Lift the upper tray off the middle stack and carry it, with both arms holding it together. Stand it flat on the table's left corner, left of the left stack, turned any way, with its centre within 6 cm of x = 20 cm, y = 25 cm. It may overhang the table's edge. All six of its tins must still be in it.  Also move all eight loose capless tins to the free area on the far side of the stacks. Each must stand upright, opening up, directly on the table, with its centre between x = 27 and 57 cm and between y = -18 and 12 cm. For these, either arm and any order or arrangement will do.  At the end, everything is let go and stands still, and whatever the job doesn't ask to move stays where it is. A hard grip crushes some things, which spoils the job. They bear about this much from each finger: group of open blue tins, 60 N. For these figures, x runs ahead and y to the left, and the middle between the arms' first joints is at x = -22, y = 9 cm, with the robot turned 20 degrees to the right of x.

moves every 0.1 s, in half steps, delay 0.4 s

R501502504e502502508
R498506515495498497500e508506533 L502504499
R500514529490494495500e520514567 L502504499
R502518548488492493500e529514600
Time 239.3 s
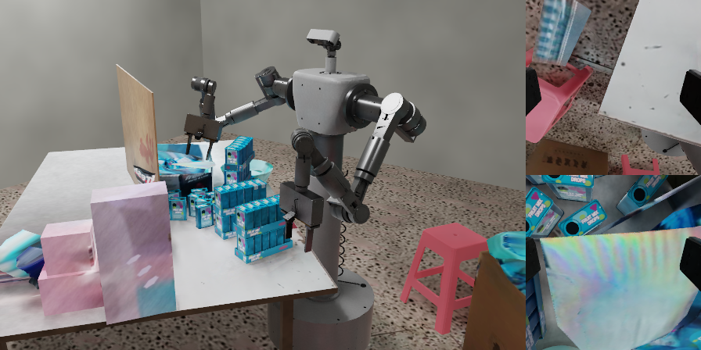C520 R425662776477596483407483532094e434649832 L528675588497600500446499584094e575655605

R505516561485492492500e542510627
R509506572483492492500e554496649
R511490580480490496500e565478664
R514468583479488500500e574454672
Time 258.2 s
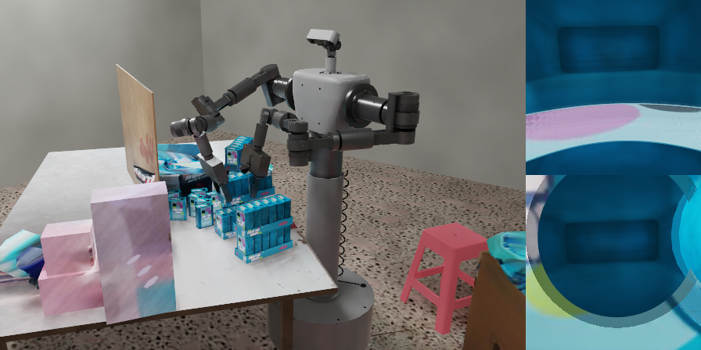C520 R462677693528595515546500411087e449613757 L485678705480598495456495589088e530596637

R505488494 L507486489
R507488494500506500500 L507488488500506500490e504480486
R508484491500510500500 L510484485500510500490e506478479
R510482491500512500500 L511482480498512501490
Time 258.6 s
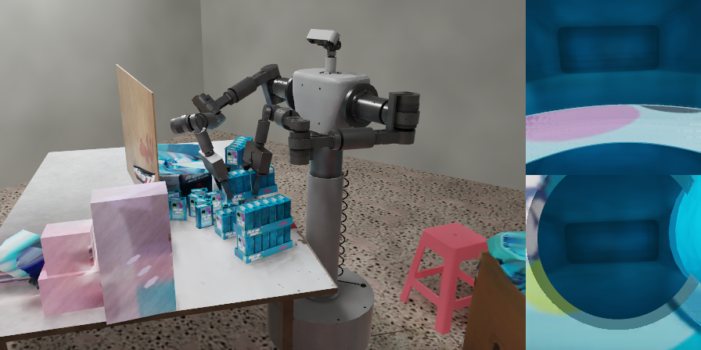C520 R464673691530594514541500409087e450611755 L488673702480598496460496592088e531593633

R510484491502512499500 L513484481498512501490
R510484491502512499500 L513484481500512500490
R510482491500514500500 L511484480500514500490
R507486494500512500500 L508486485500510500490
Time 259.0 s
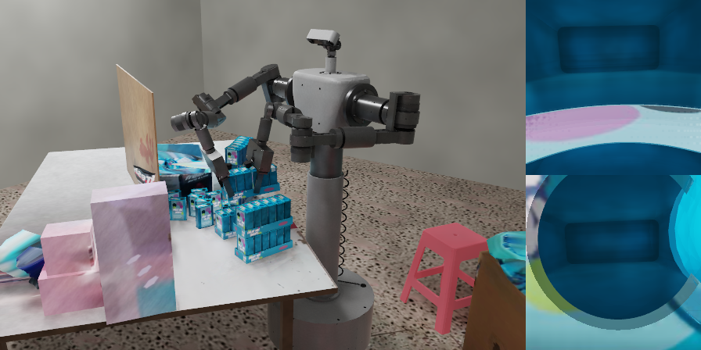C520 R466670689531594512536500407087e450610754 L490670699480598497465496594088e532590629

R508488491499510498500 L510488485498510501490
R510488491499512498500e494490502 L513488480498512501490
R511488488500514500500e494492502 L512488478500514500490
R511486488500514500500 L512488476501514502490
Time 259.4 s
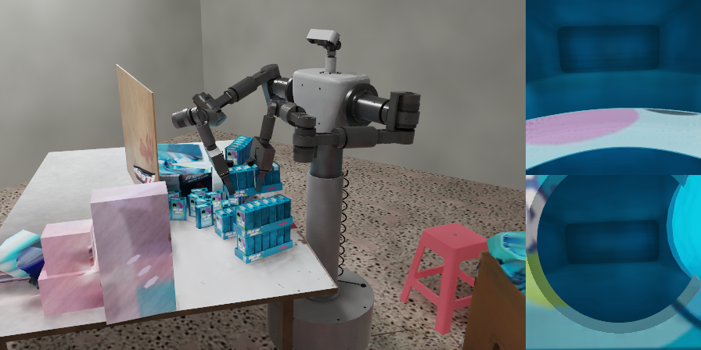C520 R468667687532594510528501404087e450609754 L492667695480598498474496596088e535588623

R511486488500514500500 L512488478501514502490
R509488489500512500500 L512488478500512500490
R511490488500512500500 L512492478498512501490
R513492488500514500500 L512494478499514502490
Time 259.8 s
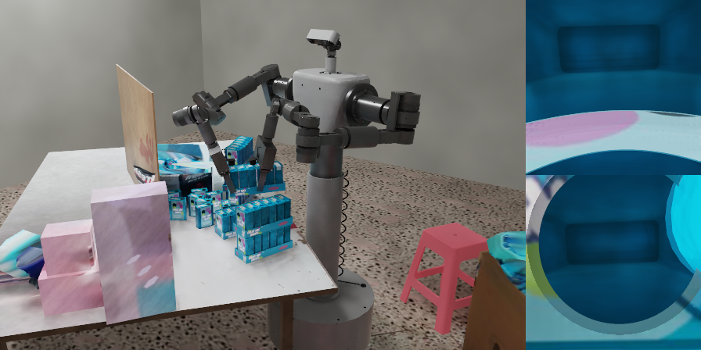C520 R470664685534594507519501402087e450608754 L495665690480598499482497598088e537587618

R511492488499514498500 L512492476501514502490
R511492488499514498500 L511492474501514502490
R513492488500512500500 L512494476501512502490
R511492488500510500500 L510494478501510502490
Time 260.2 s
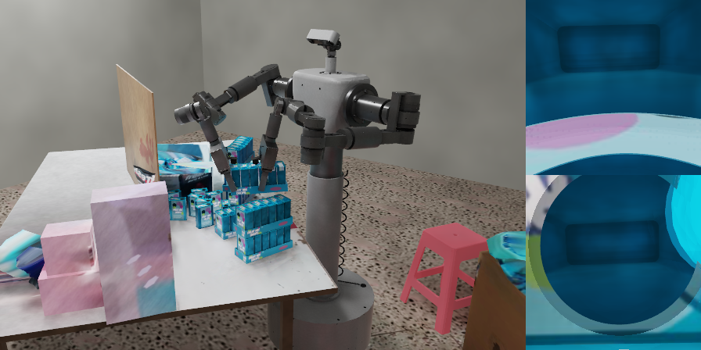C520 R472662683534594504510501400087e450608754 L498663686479598501491497600088e541587612

R513494486499512498500 L510494478499512502490e518520476
R513496486499512498500 L512496476499514502490e519524473
R513496486500514500500e498494501 L512498476501514502490
R513496486500514500500e498492501 L512498476501514502490
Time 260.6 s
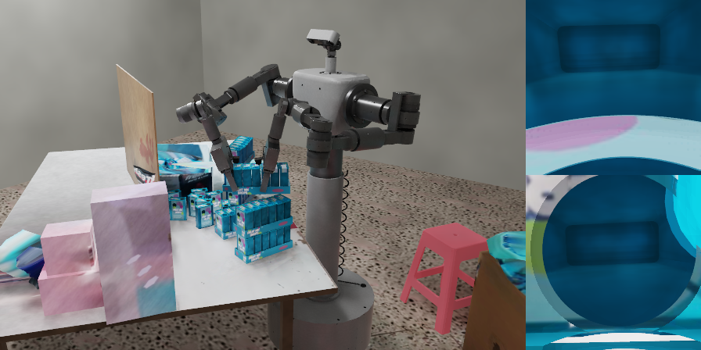C520 R475660680535594501500501400087e451609753 L500662680478598504502497600088e545587605

R513494486500512500500 L510496476501512502490
R513494488500512500500 L510496476501512502490
R513496486499512498500 L510498476501512502490e524524476
R514498483499512498500 L512498476501512502490e524530476
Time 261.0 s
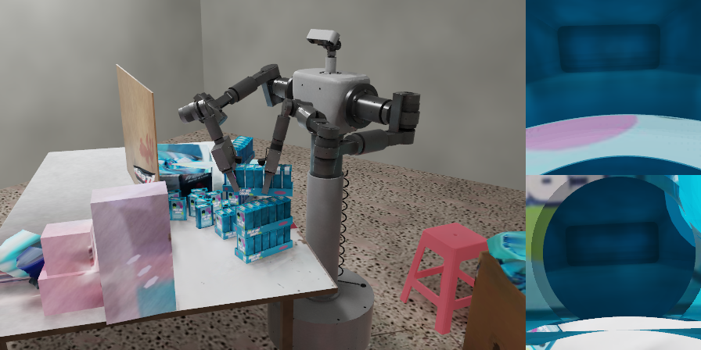C520 R478659677536593497490501400087e451609753 L503661675478597505511497599088e550591599

R514498485500512500500 L512500476501512502490
R514498485500512500500 L509500474501514502490
R514498485500512500500 L509500474501512502490
R514498485499512498500 L512500476501512502490
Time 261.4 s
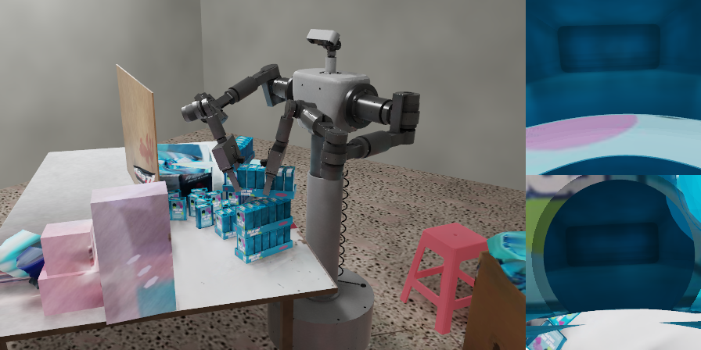C520 R480659674536593494481501402087e452609752 L505661670477597508520497598088e555593593

R508498491499508498500 L506498486501508502490e516528489
R510498491500508500500e496494501 L506500486501508502490e516532491
R514500485499510498500e498494501 L511502480501510502490
R516498483498512499500 L512502476501512502490
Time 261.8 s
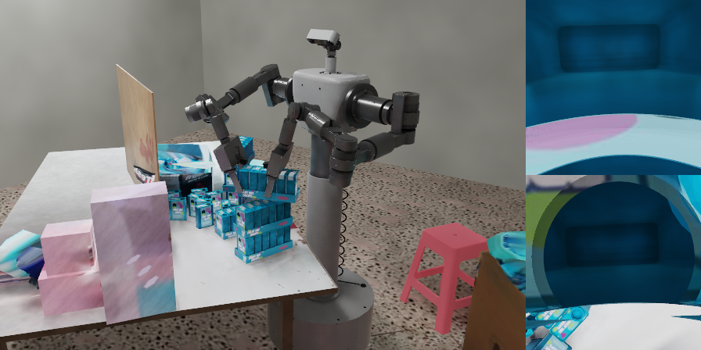C520 R483658671535593491472501404087e454610751 L508661664477597511529496596088e561596588

R516498485498512499500 L512500476501512502490
R516500485499512498500 L512500476501512502490e530528483
R516500485499512498500 L510502476501512502490e531534485
R512500490499508498500 L508502485501510502490
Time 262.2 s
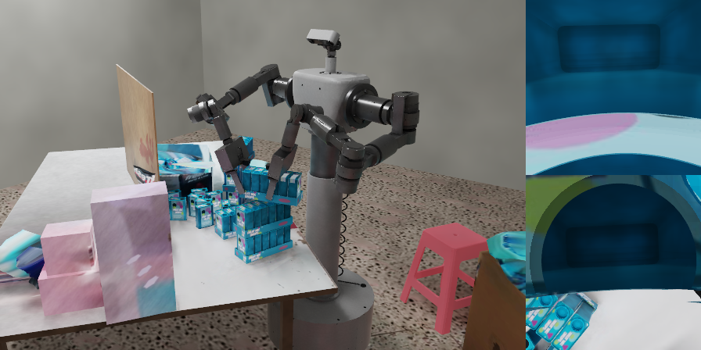C520 R486659669535593488466501406087e454610751 L510661660477596512535496594088e566601585

R511500488499508498500 L510502485502510501490
R516500485498510499500 L511502480502512501490
R520502484497512497500e499500502 L512504478501512502490
R520502484497510497500e499498502 L512504478501512504490e532530488
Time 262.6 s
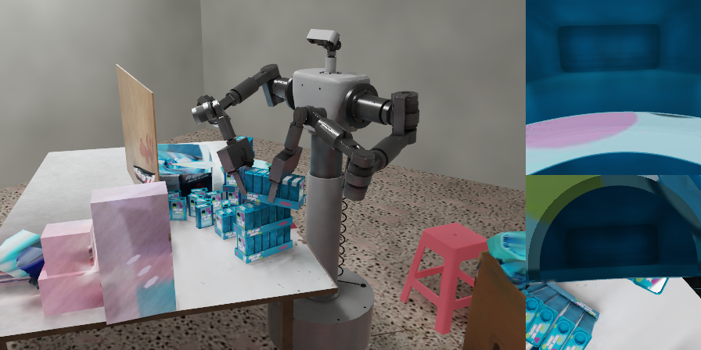C520 R489659666535592485458501409087e455611751 L512662655477596515543496590088e573605581

R518502484498510499500 L512504478501512504490e531534491
R518502484499512496500 L512504478501512502490
R513500488499508496500 L510502485501510502490
R515502487497508497500 L510504485501510502490
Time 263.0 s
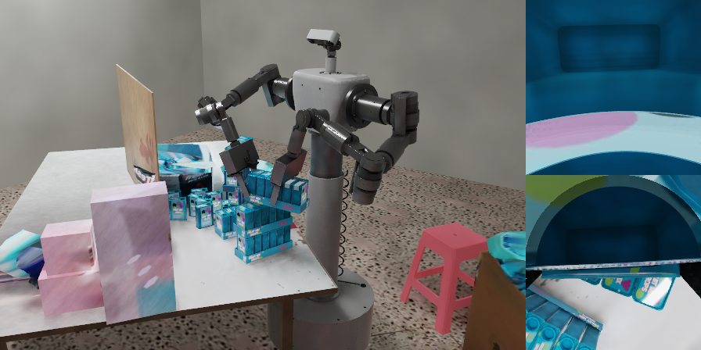C520 R493660663536591481451501413087e456612751 L515663650477596518550496587088e579607578

R520504484497510497500 L513506481501512502490e527524494
R523504485496510495500 L515506481502512501490e530528495
R521504486496510495500e497506505 L515506481502512501490
R520504484496510495500e495504506 L515506479501512502490
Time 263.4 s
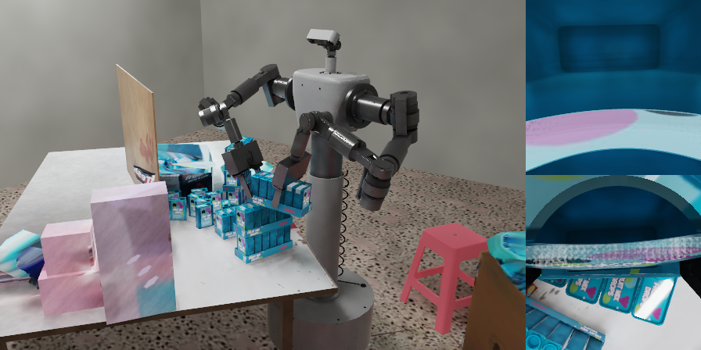C520 R496660660536591477445501417087e457614750 L517663646477595520555496583088e585612576

R520504484494510495500 L513506480501512504490
R517504487497508497500 L511504486501510504490e523522500
R517506489497508497500 L511506488501508502490e520526503
R521508486494508495500 L514512485502510501490
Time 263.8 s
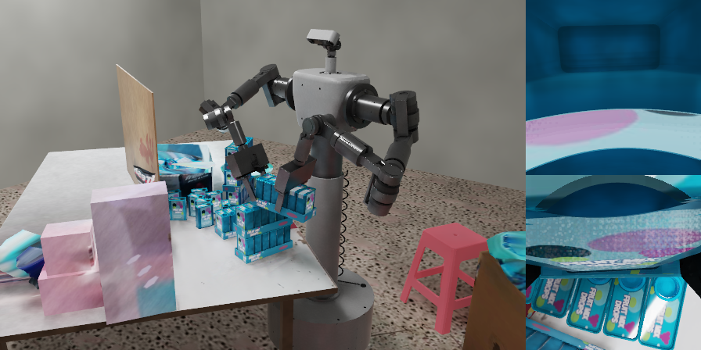C520 R500661656537589473439501421087e458616751 L520665641478595522562496578088e592616574

R523510485494508493500 L516512483502510501490
R523508485494508493500 L516510485501510502490
R521508486494508495500e496510507 L514510485501510502490
R521510486494510495500e496508507 L514512485502510501490e527522500
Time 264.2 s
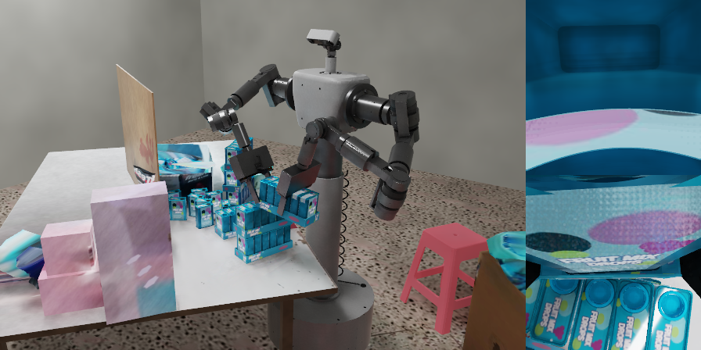C520 R504663654537587468434500425087e458619751 L523667637478595524567496574088e597619573

R521510486494508493500 L514510485503510503490e528524502
R519512486496506495500 L514516490502508501490
R517516489498506499500 L512520492501506502490
R518518491498506499500 L512520492501506502490
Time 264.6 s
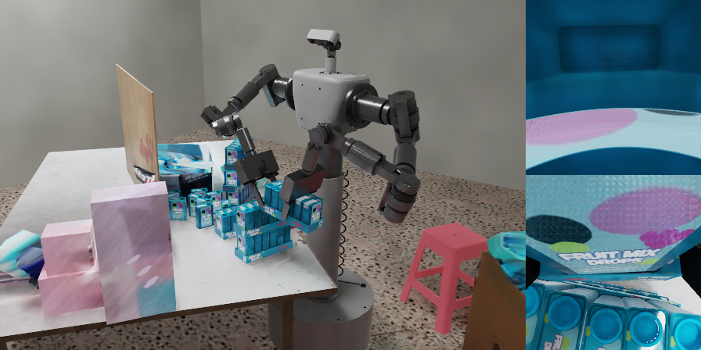C520 R509665651538584462429500429087e459623752 L526670633480594526571496570088e604622572

R516518491499506498500 L512520492502506501490
R516518489498506499500e502504501 L512520490502506501490e523524506
R517518489498504499500e501504502 L512520492502506501490e521526508
R516518491498504499500 L513520494502506501490
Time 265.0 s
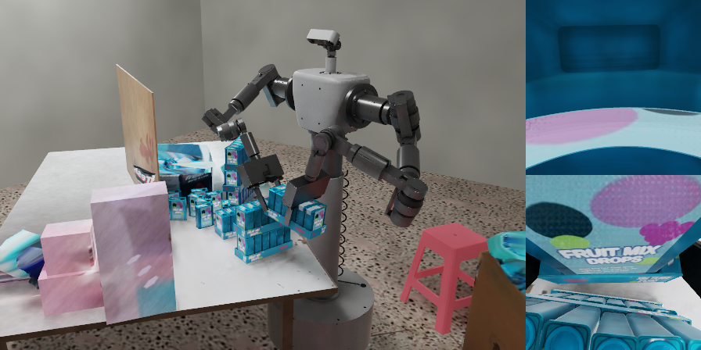C520 R513669648538583458426500432087e461626753 L529673630480594528574496567088e610625573

R517518489498506499500 L512520492501506502490
R510510493 L507512496
R507510496 L504514499502504501490
R509520495 L506520498
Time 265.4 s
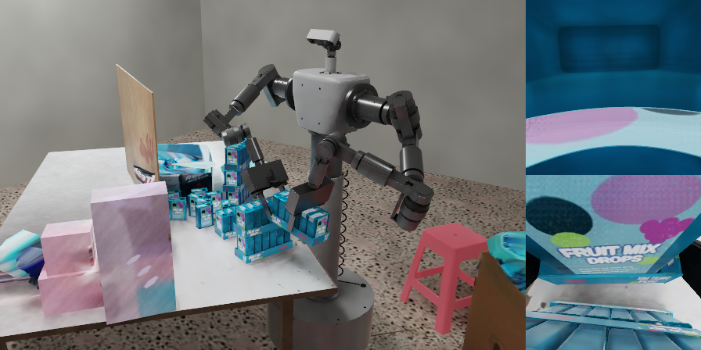C520 R516673646537582456424500435087e462628753 L532678627480593530577496564088e615629574

R513524494502502499500 L508524498e515524510
R513522494e507496494 L508524498501504502490e516526512
R511522495501502502500e505494494 L508524500
R509522495501504502500 L508524500502504501490
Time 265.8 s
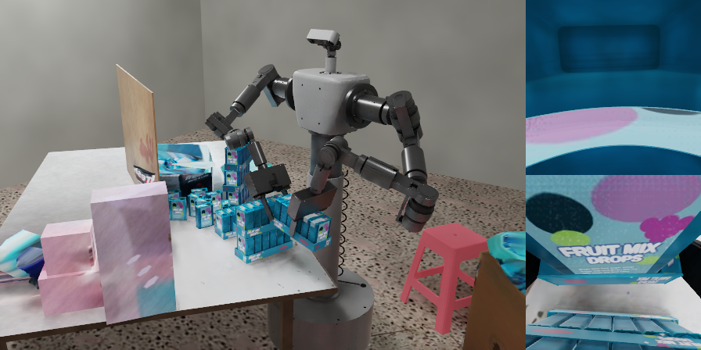C520 R518677645536582455422500437087e464630752 L534682626481593531578496562088e618631574

R510520493502502501500 L508524498
R510520493 L508522498
R509512495 L504512501
R506512498500502500500 L502512501501504502490
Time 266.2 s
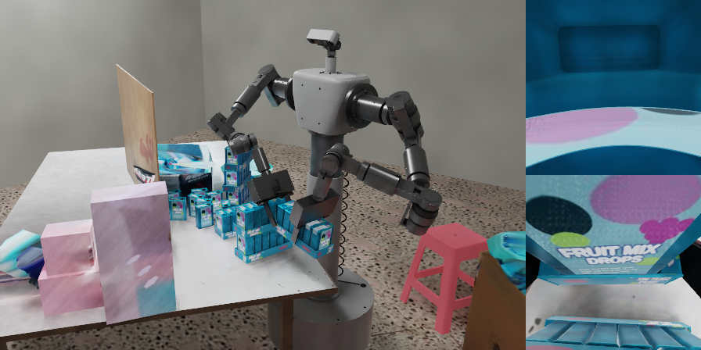C520 R521683644535582456421500438087e466630752 L536688625481593532579496561088e622635576

R505516496501502502500 L502516501e510520512
R505516496 L502516501e510522512
R506514498502500501500 L503516503
R504512499 L503514503
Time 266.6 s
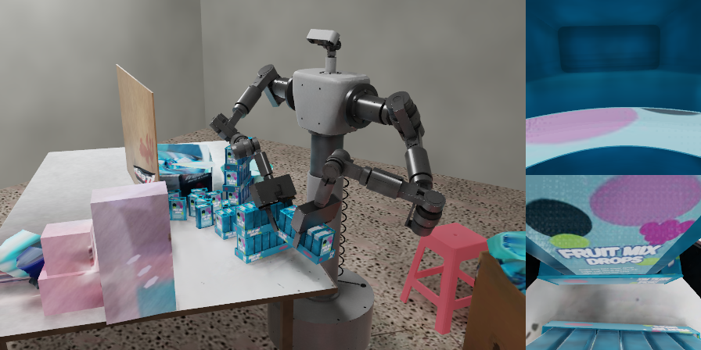C520 R522687643534583457421500439087e468631750 L537692624481593532580496560088e625637577

R503510497 L503512503
R503510497501502502500 L503512503
R506508498 L503510503
R503506497 L502508501502500501490
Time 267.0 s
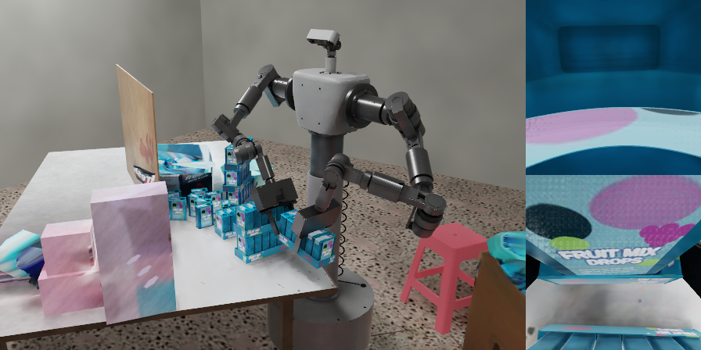C520 R523690643533585458421500439087e470632750 L538696623481593532580496559088e627639578

R501506498502500499500 L501506502
R503506497e503490495 L501506504e503516510
R503506497 L501506504e501516510
R502504499 L501504504
